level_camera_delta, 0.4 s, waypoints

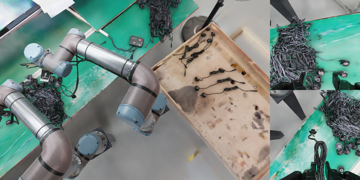R -427 1073 342, 0 100 0, -99 0 15, 22. L -721 1112 145, 0 100 -1, -85 0 -53, 56. Camera 1508, 0 97 23, 100 0 0

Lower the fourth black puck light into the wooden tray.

R635502552500508500478 L500500500500500500499
